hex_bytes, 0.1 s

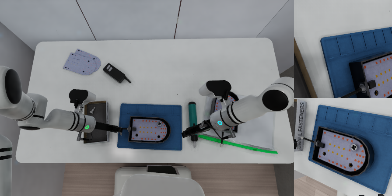R 123 689 71, -47 87 -17, 84 50 22, 22. L -139 754 97, 52 85 -2, 83 -51 -23, 16. Camera 852, -3 96 29, 100 3 0

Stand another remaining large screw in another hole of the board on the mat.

800800800800800800A3B80E8748337E48828E0DC2
